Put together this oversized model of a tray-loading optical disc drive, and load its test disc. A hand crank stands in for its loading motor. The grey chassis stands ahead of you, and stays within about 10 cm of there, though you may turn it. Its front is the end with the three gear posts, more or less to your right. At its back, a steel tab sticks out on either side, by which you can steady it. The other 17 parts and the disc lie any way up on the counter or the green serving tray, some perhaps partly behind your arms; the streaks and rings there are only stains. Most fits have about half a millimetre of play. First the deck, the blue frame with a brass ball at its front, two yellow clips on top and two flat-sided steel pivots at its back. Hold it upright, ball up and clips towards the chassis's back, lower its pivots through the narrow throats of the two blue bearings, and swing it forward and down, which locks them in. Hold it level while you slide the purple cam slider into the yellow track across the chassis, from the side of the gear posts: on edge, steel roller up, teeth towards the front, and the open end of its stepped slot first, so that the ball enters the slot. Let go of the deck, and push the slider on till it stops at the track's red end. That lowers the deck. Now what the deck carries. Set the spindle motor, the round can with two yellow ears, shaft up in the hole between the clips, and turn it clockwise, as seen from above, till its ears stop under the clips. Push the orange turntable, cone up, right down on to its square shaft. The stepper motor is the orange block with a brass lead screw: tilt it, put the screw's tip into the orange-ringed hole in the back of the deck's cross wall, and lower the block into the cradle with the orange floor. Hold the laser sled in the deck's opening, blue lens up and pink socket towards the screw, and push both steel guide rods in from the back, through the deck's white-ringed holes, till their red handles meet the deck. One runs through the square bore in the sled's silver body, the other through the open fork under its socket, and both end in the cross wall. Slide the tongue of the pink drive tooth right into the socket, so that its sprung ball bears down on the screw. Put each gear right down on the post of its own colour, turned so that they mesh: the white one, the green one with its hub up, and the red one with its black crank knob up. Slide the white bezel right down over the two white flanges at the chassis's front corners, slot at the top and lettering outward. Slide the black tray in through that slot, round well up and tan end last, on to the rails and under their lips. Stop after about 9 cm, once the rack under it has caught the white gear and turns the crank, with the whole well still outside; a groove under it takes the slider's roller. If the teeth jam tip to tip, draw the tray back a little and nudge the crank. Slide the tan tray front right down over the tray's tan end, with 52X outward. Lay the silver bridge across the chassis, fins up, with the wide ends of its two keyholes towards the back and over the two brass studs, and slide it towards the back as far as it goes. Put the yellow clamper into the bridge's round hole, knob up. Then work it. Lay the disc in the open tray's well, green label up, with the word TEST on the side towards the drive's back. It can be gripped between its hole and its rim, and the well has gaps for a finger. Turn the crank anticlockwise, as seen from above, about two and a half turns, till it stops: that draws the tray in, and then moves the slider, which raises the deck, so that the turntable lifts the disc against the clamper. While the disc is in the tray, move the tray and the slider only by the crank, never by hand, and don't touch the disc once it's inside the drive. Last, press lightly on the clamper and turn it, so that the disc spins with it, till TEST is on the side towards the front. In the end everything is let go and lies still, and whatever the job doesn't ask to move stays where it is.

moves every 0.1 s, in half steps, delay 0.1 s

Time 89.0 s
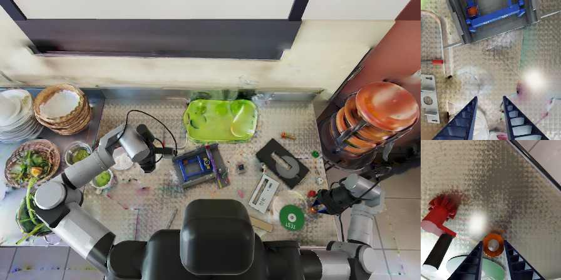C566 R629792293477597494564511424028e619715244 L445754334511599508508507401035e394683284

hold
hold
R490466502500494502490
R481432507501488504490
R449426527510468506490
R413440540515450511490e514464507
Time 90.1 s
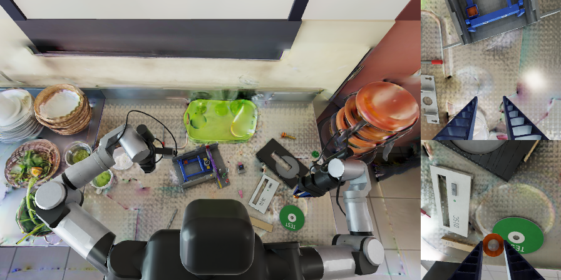C566 R595768307465594494592533481028e620709253 L445755334511599508508507401035e394683284

R394478546523444511490
R386490548524444513490
R387496550524446513490
R385498551526446512490e472502564
R385498551528446512490e470494565
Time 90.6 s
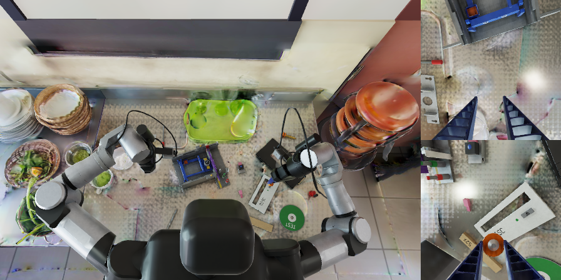C566 R566766320457590495583542537028e614711267 L445755334511599508508507401035e394683284

R390498545527446510490
R386498548527448510490
R387504550528448512490
R389508550528448512490
R390516549530452511490e439508554
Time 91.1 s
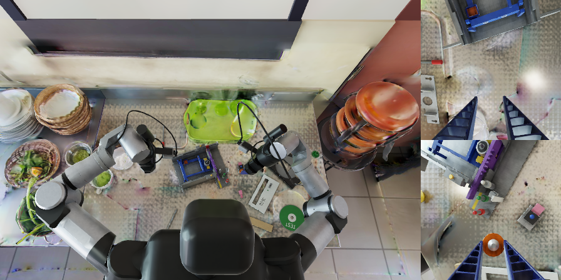C566 R539766331451587495552534578028e602714282 L445755334511599508508507401035e394683284

R389518550531452511490e436508549
R392522547531452509490
R390522549531452511490
R408528543527460510490
R424532535523468509490
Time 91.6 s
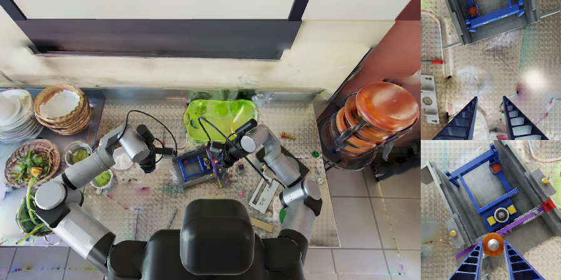C566 R509771343443582496508510599028e584718294 L445755334511599508508507401035e394683284

R463532519511484503490
R493530506
R503518503
R502508501
hold
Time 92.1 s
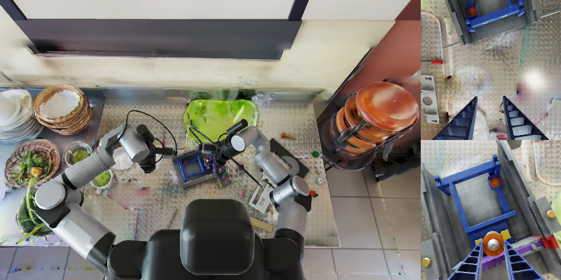C566 R502778347441581495497503600028e577720296 L445755334511599508508507401035e394683284

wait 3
R500502500
R499504496
R499506496
R499508496
R500508498
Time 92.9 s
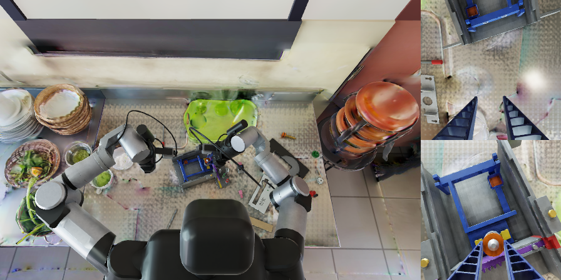C566 R502778347442581496497503600028e577720295 L445755334511599508508507401035e394683284

R501508498
R501508498
R501510498
R501514498
R500500500
